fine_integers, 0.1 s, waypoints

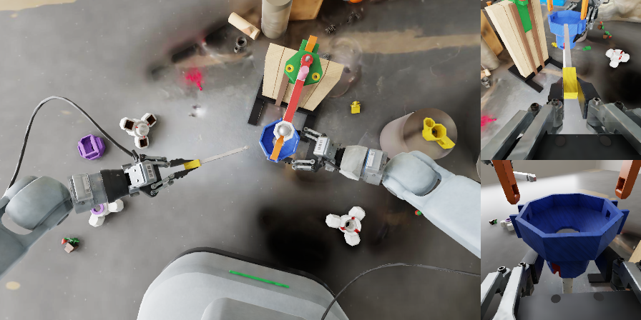R 390 32 265, 7 94 -35, 100 -8 -1, 58. L 288 215 332, 44 -75 -50, -86 -51 0, 16. Camera 289 69 967, 5 7 -100, 23 -97 -5
39036,3168,26518,-15372,-14069,-10598,5807,28793,21498,33232,20507,-11648,11831,1579

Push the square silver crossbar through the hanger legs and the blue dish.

39129,3279,27615,-15330,-14061,-10644,1725,28747,21502,33211,20508,-11667,11835,0
